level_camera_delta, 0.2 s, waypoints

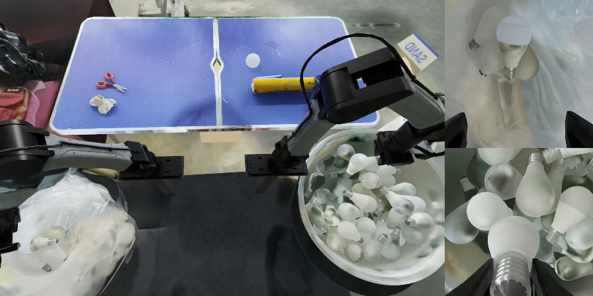R 517 645 262, 18 98 -2, 0 -2 -100, 29. L -610 739 41, -21 98 -6, -31 -1 95, 73. Camera 938, 2 91 41, 100 -2 0

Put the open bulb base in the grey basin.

R511496496502502495496 L500500500500500500501
